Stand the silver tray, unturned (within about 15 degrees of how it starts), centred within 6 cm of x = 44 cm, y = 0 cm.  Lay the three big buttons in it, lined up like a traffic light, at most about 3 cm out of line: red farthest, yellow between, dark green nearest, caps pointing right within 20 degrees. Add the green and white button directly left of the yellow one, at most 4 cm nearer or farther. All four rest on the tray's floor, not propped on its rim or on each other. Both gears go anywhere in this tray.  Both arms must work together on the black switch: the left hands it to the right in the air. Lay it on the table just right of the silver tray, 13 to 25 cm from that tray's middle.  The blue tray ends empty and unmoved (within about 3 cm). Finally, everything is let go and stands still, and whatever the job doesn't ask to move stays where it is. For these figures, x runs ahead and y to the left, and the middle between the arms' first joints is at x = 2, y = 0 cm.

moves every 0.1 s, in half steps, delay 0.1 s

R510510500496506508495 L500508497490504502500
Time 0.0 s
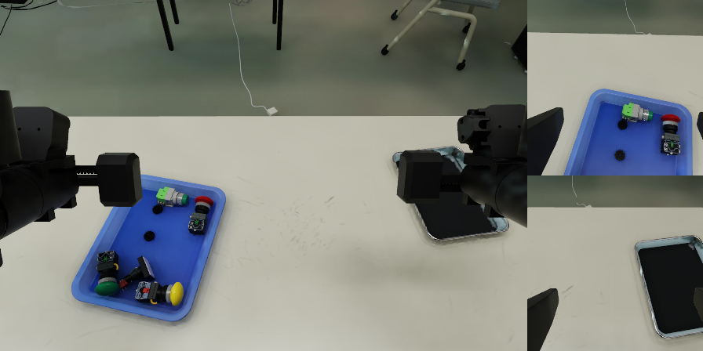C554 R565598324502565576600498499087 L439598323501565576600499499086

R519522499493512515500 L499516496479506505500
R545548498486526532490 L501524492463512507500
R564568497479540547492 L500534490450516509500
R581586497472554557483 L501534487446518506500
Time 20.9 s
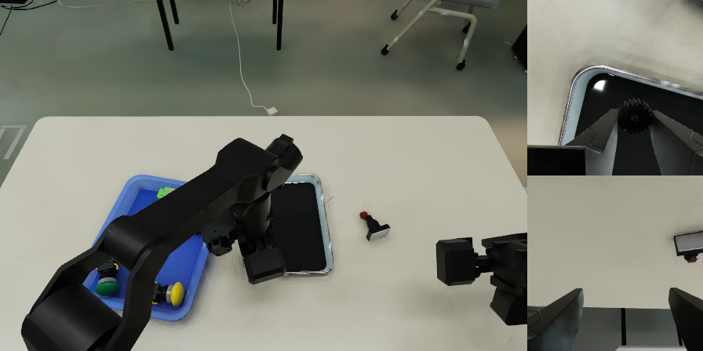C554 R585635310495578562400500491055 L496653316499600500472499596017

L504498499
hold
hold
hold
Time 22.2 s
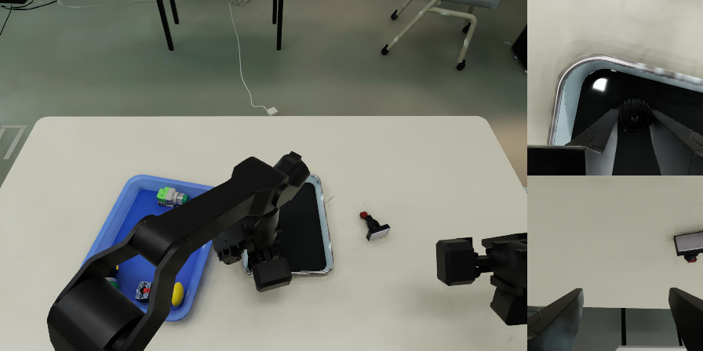C554 R585635310495578562400500491055 L499663317499600500474500596017

hold
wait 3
L501500502502498499514
L500500500500498500507
L500500500500500500507
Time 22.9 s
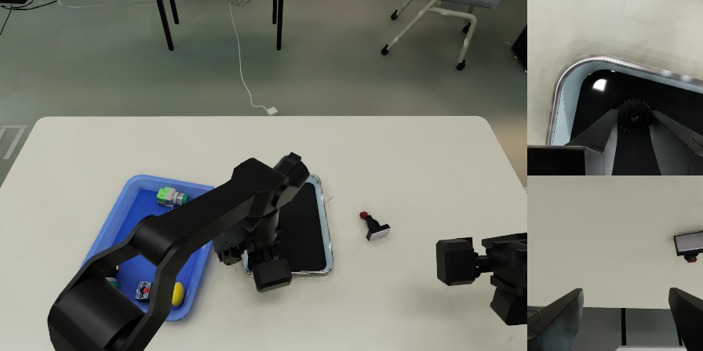C554 R585635310495578562400500491055 L499664317499600500473499596023

L500500500500500500494
hold
hold
hold
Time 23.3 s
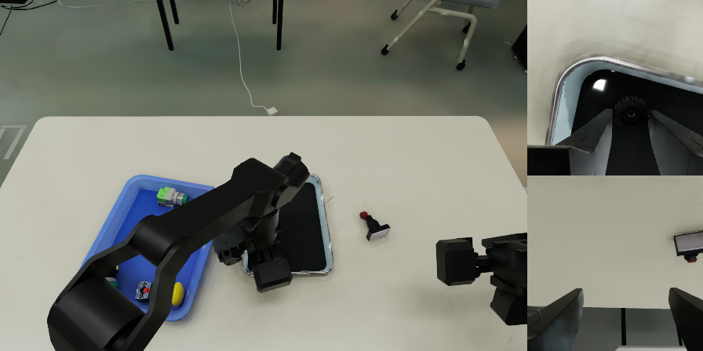C554 R585635310495578562400500491055 L499663317499600500472499596023

hold
L500486500
L500472500
L498438501
L496410501
L451426510
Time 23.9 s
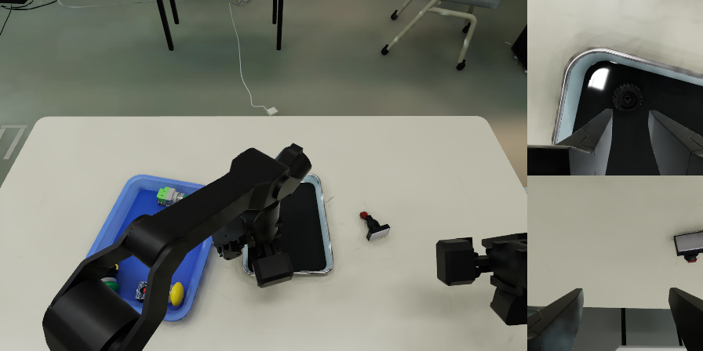C554 R585635310495578562400500491055 L499656317499600501472499596023

L407456517500496500500
L379486522500494500505
L377496520500496500505
L375502520500496500505
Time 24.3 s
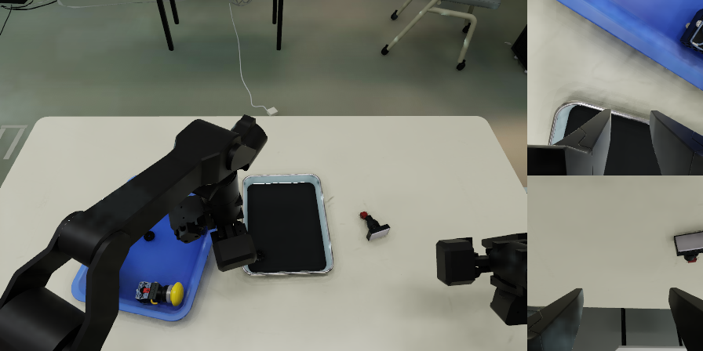C554 R585635310495578562400500491055 L480647320499600500470500595027

L374502523501496502500
L380502521501496502500
L385500520500496500500
L407502517500496500505
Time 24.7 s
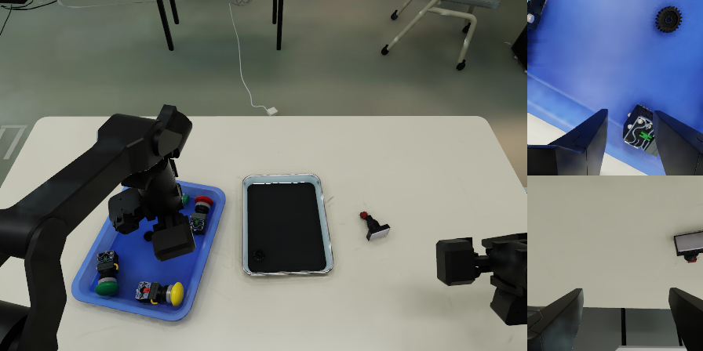C554 R585635310495578562400500491055 L455648324499600500467500594029

L427500515500498500505
L454502508
L469498507
L488500504
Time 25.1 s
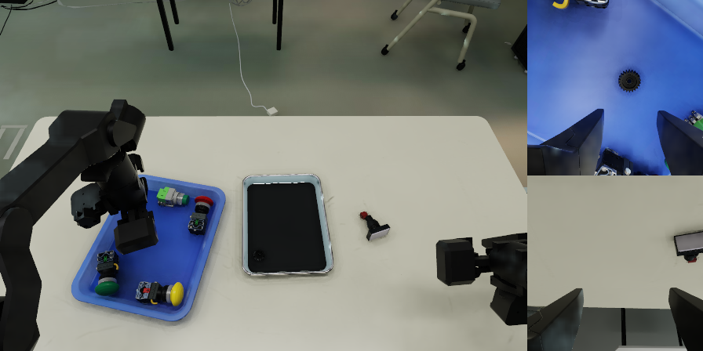C554 R585635310495578562400500491055 L441648327499600500466500594034

hold
hold
hold
L502512499
L500522500
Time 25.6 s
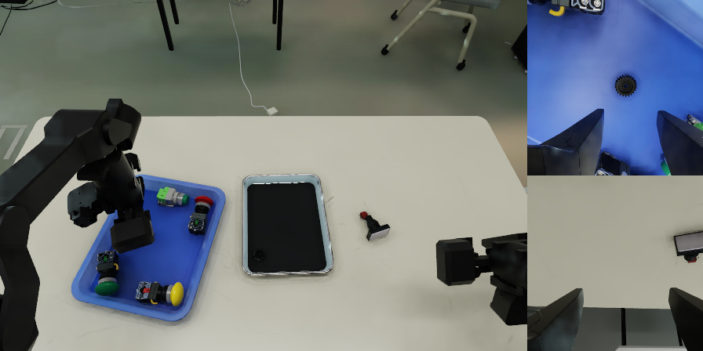C554 R585635310495578562400500491055 L441648327499600500465500594034

L500546500
L500564500
L500562500
L500548503
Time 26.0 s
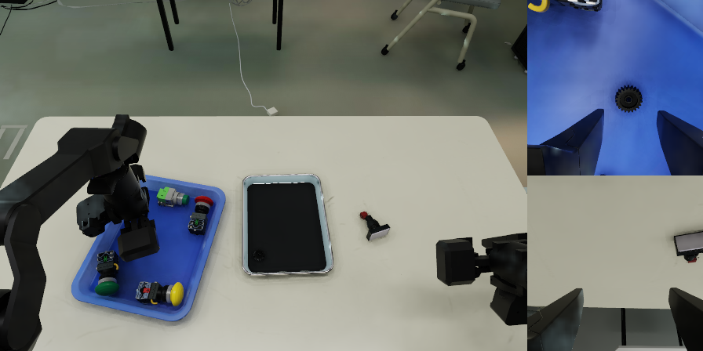C554 R585635310495578562400500491055 L441657327499600500465500594034

L498532501
L500522500
L501510502
hold
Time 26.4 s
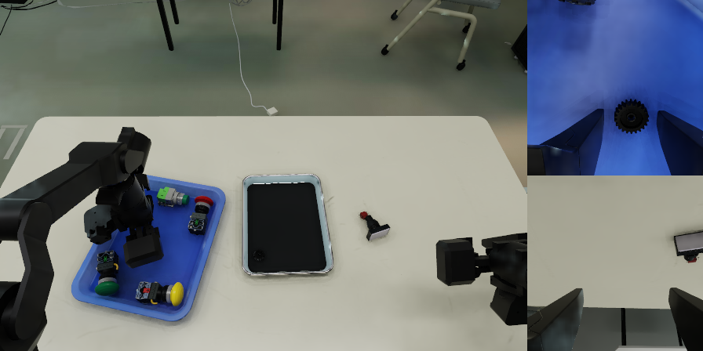C554 R585635310495578562400500491055 L441664327499600500466500594034

hold
hold
L500498500500498500465
L500498500500498500465
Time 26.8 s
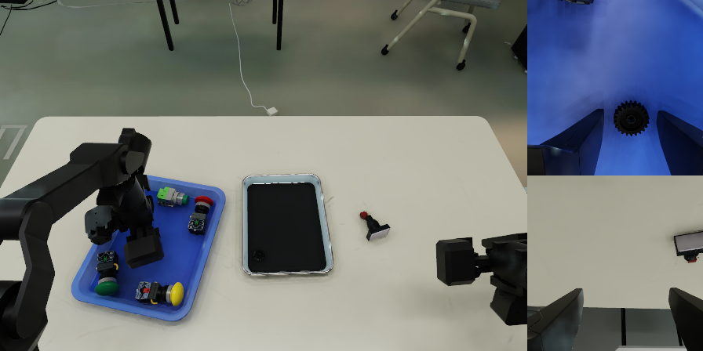C554 R585635310495578562400500491055 L441664327499600500466500594027

L500498500500500500480
L498498501500500500484
L500500500500500500484
L500500500500500500484
L500486500
L500472500
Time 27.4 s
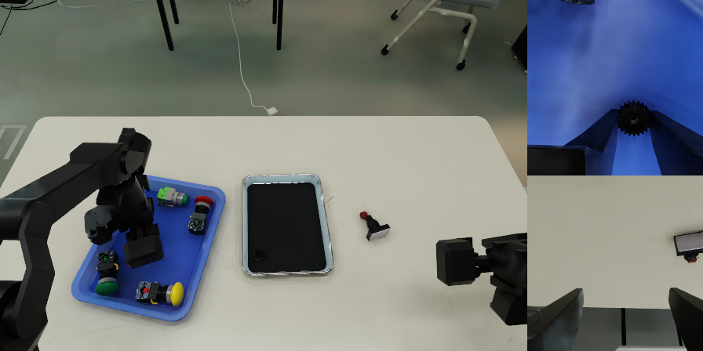C554 R585635310495578562400500491055 L441664327499600500465500594017

L504436502
L506408501502498499490
L550424519508486497490
L594458532509476496490
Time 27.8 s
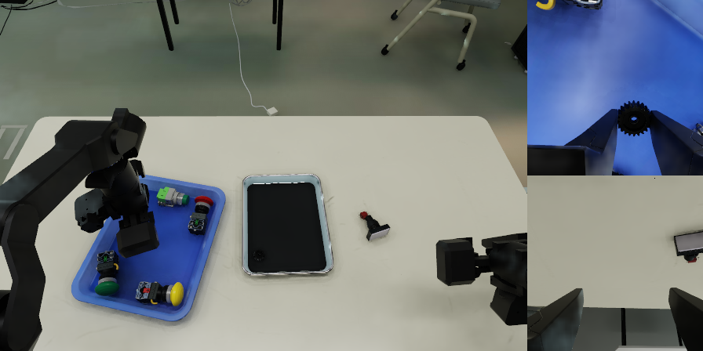C554 R585635310495578562400500491055 L442651327499600500464499593017

L622486541510470493490
L623494543509468491490
L623500543509466491490
L623500543510466490490
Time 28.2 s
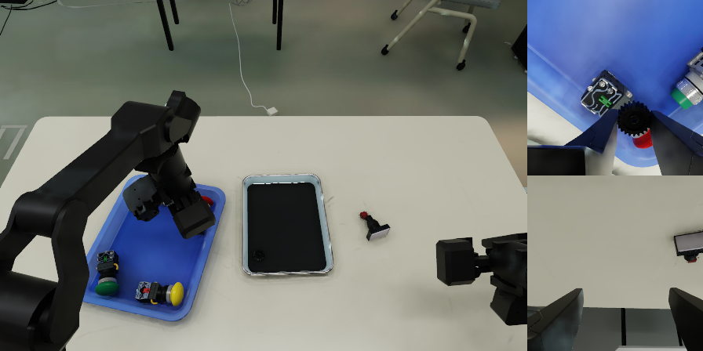C554 R585635310495578562400500491055 L465648335502600507445495584017

L619498541509470489490
L614498540507470490490
L592498533506474491490
L576498527505480494490
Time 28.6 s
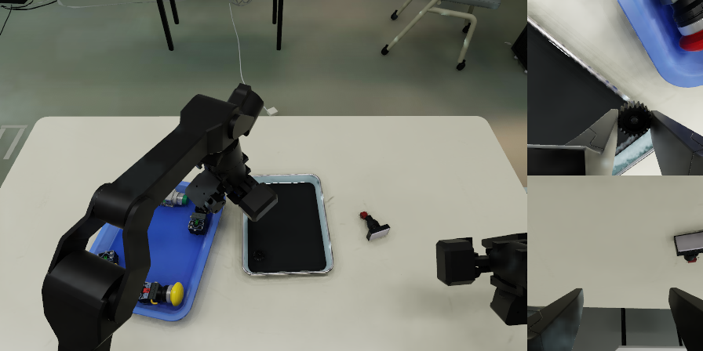C554 R585635310495578562400500491055 L489648343507599514429495570017

L548498520504488495490
L531500512503492498490
L512500504
L506500501
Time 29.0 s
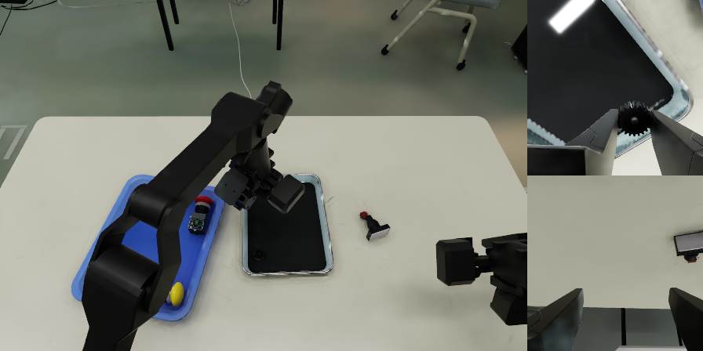C554 R585635310495578562400500491055 L498649347508598517423495564017

hold
hold
hold
hold
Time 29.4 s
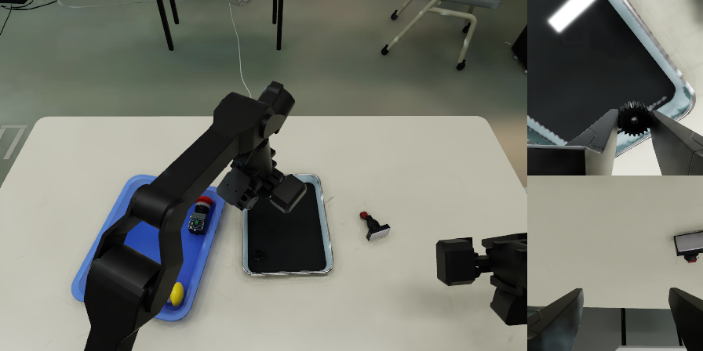C554 R585635310495578562400500491055 L499649347508598517423495564017

L500510500496500501490
L500520500
L500542500494500502490
L501560502495500503490
L500554500
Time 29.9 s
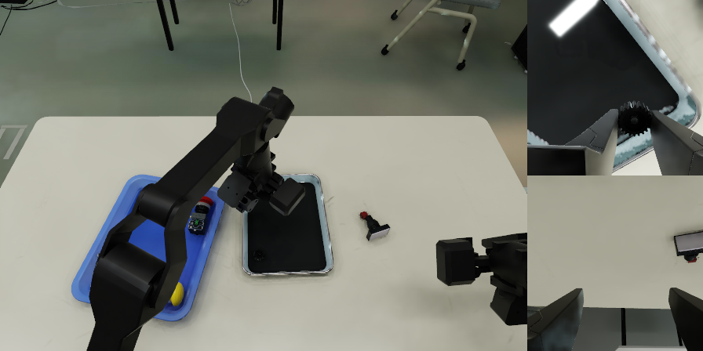C554 R585635310495578562400500491055 L498654347507599515423496563017

L500544500497500502490
L500528500
L501518502
L500510500
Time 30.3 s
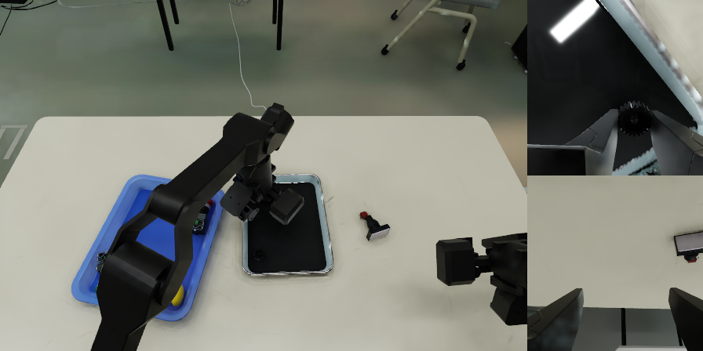C554 R585635310495578562400500491055 L498662347506599513423496564017

hold
hold
hold
L499500498500500500514
L502500499500500500508
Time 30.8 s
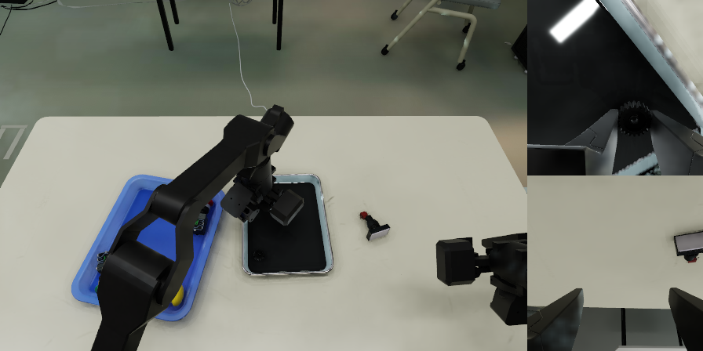C554 R585635310495578562400500491055 L498663347505599512423496564017

L500500500500500500507
L500498500500500500493
hold
hold
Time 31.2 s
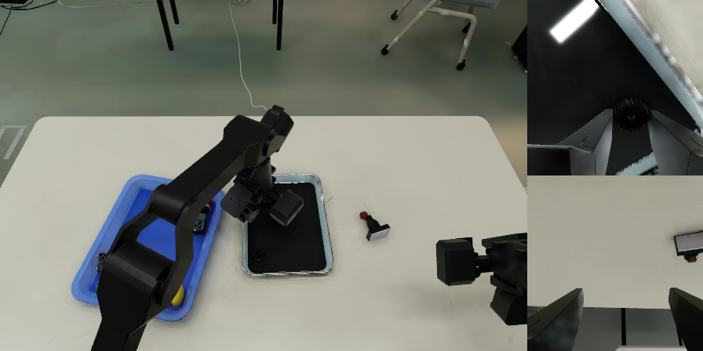C554 R585635310495578562400500491055 L498663347505599512423496564023

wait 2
L500484500
L499470496502500499500
L492436489506508498500
L486408483509518499500
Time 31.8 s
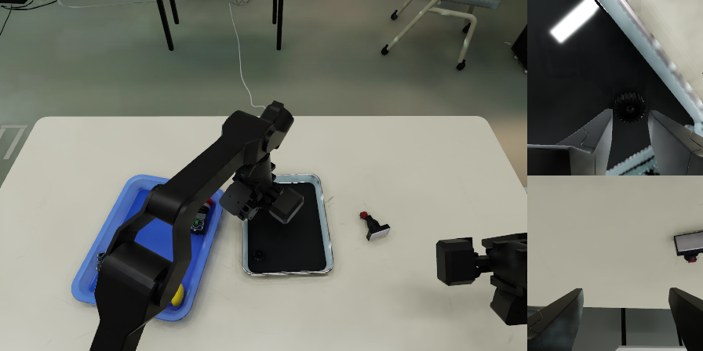C554 R585635310495578562400500491055 L498659346506599513423496564023

L470428475511558509500
L455462471515592518500
L450490467516608526505
L450496471516608526505
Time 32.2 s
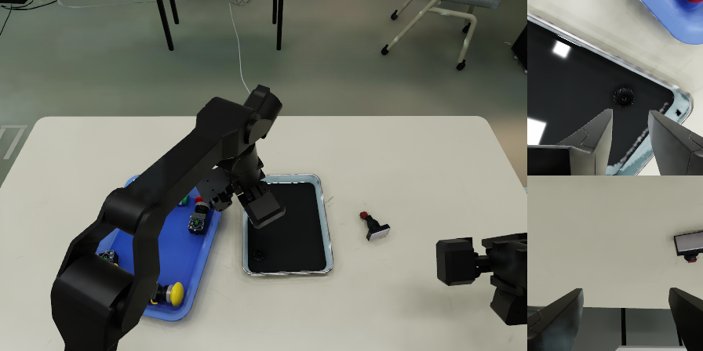C554 R585635310495578562400500491055 L491646340507598519469484594025

L452498470516606526506
L452498470514606527500
L450498471514606530500
L450496471514606530500
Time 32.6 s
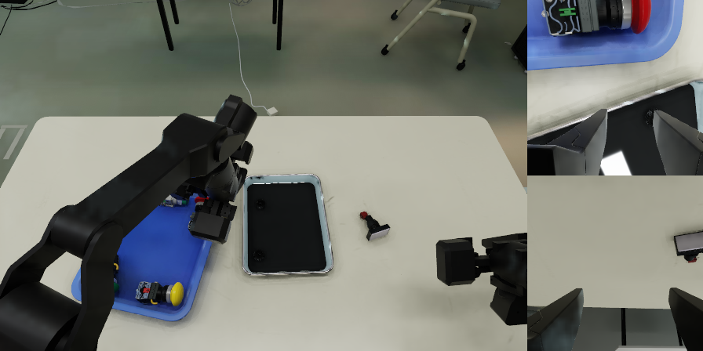C554 R585635310495578562400500491055 L482645335506597523534477591030

L450498471515608531506
L452498470515608531506
L456498472513600532500
L457498474512590531500
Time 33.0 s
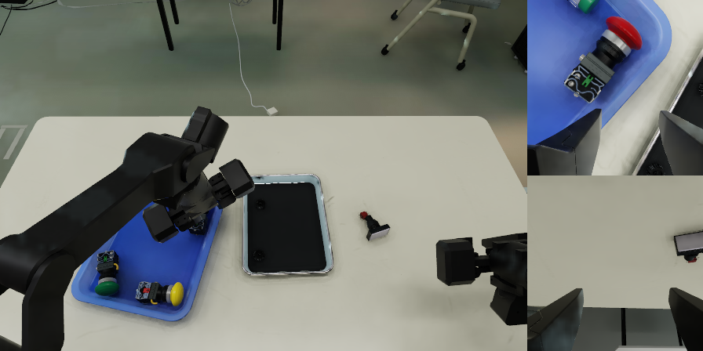C554 R585635310495578562400500491055 L473644330505596527590484540037

L466498480508572526500
L471500484507558520500
L480500489504538512500
L488500494503524508500
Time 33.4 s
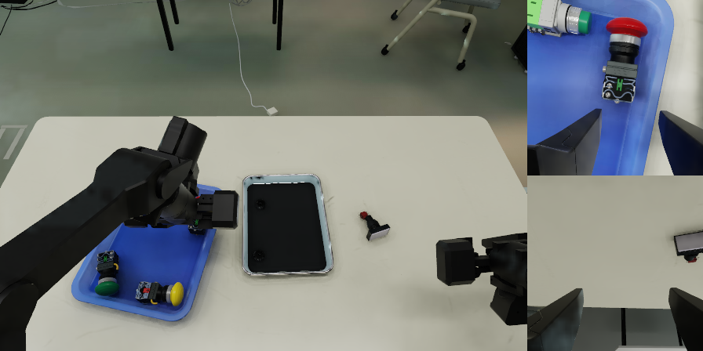C554 R585635310495578562400500491055 L465644326504595530599499490037

L495498496501510504500
hold
hold
hold
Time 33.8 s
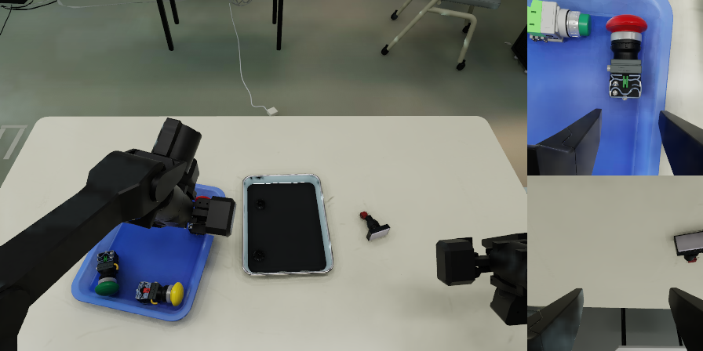C554 R585635310495578562400500491055 L465643325504595530599500486037

hold
L501512504
L500522507
L500544514500498500505
L501560522500498500505
